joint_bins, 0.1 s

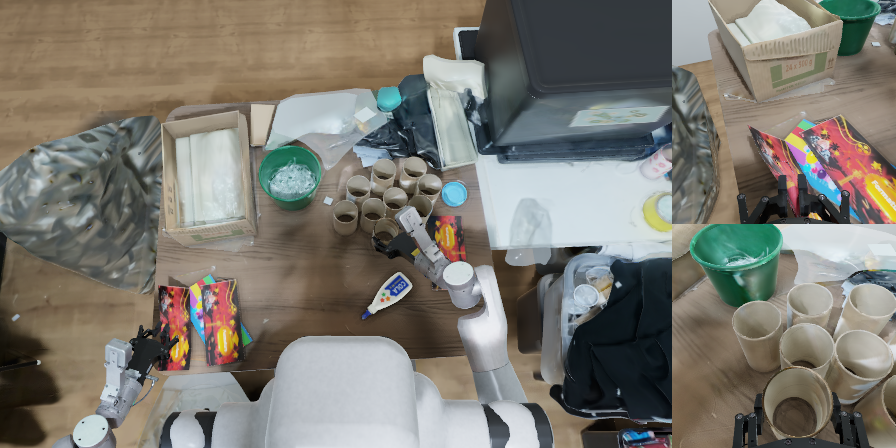R joints -9 18 -9 -118 1 46 30, 426 -114 99, 65 49 -58, 60 -80 0, 59. L joints 67 16 -47 -115 -32 -3 -46, 214 414 95, 86 -26 -44, -29 -96 -1, 10. Camera 54 9 1201, 34 0 -94, -3 -100 -1

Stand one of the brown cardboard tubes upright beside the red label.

129 132 126 127 129 127 134 177 129 124 134 120 133 130 134 0
